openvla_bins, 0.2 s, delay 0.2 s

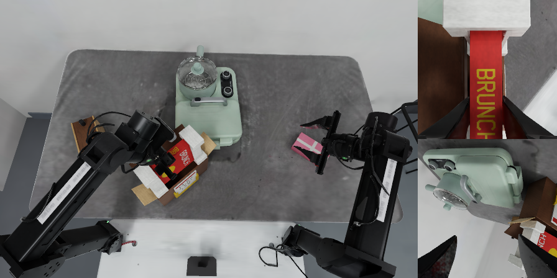R 263 -6 710, -65 -20 73, -31 95 -2, 58. L -114 53 704, 37 16 92, 66 65 -38, 26. Camera 941, 4 -39 -92

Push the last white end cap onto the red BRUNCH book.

128 128 128 128 128 128 168 128 125 129 126 128 128 0
